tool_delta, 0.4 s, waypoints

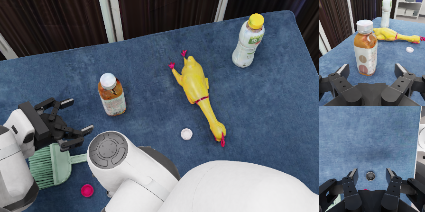R -87 946 171, 0 100 -1, 18 -1 -98, 53. L -204 908 347, 70 45 55, 62 -1 -79, 85. Camera 1038, 0 93 38, 100 0 0

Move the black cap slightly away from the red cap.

R459497530501500500499 L493488545511523496500
